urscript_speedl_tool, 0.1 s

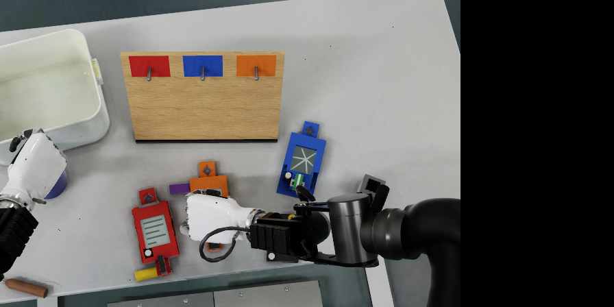R -33 1091 273, 0 100 1, -99 0 -10, 85, tips -70 100 178, -71 200 186, -67 123 143, -86 121 132, -107 126 124. L -347 1007 356, -38 87 32, 66 1 75, 24, tips 29 115 191, 33 175 200, 40 128 150, 61 130 141, 81 136 135. Camera 1117, 0 94 35, 100 0 0

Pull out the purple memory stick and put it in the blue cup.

speedl(in_tool([-0.004, 0.004, -0.004, 0.00, 0.00, 0.00]), a=5) # right
rq_move(0) # right
set_thumb([0.000, 0.000, 0.000]) # right
set_index([0.000, 0.000, 0.000]) # right
set_middle([0.000, 0.000, 0.000]) # right
set_ring([0.000, 0.000, 0.000]) # right
set_little([0.000, 0.000, 0.000]) # right
speedl(in_tool([-0.013, -0.043, -0.013, 0.13, -0.11, 0.04]), a=5) # left
rq_move(171) # left
set_thumb([0.000, 0.000, 0.000]) # left
set_index([0.000, 0.000, 0.000]) # left
set_middle([0.000, 0.000, 0.000]) # left
set_ring([0.000, 0.000, 0.000]) # left
set_little([0.000, 0.000, 0.000]) # left
